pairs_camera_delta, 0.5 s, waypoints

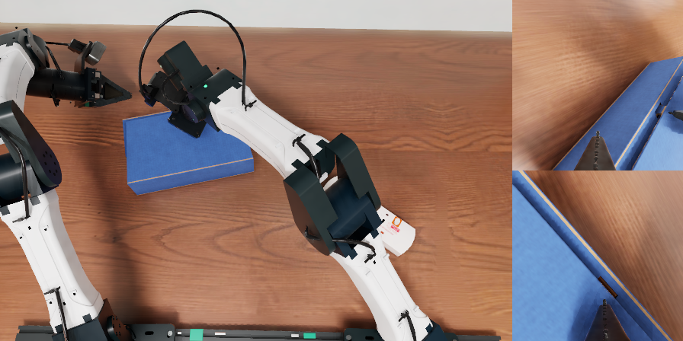R -151 -124 773, -38 -4 93, 41 -90 12, 0. L -289 -165 786, 77 0 64, 64 5 -77, 0. Camera 750, -1 -39 -92

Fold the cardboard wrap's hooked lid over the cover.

R: position x=+9 y=+12 z=+16 rotation rx=-2.1 ry=+2.3 rz=-0.4 | L: position x=+0 y=+0 z=+0 rotation rx=+0.2 ry=+0.0 rz=+0.0
